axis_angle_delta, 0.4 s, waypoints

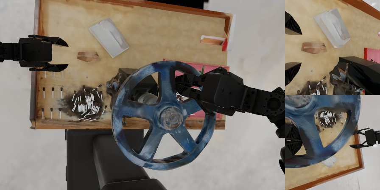R 420 -43 394, 8 39 -92, 97 -24 -1, 0. L 486 227 89, 0 -71 -71, -100 0 -1, 55. Camera 460 204 905, -12 -29 -95, 3 -96 29

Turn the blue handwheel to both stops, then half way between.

right position: -0.3 -0.2 0.1; rotation: 0.50 -0.46 0.73 0.7
left position: 0.0 0.0 0.0; gripper: 5.5
